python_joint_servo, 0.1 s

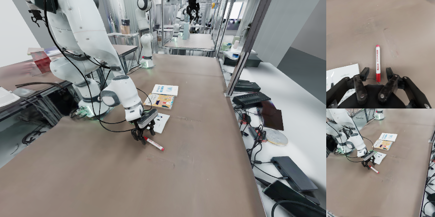R joints -12 16 -10 -154 -20 191 20, 466 -153 29, 32 -11 -94, -34 -94 -1, 55. Camera 649 -514 580, -20 74 -64, 96 27 0
arm.servo_j([-0.218, 0.287, -0.176, -2.687, -0.351, 3.332, 0.347])
arm.gripper.move(0.055)

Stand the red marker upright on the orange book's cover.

arm.servo_j([-0.180, 0.341, -0.205, -2.652, -0.331, 3.352, 0.345])
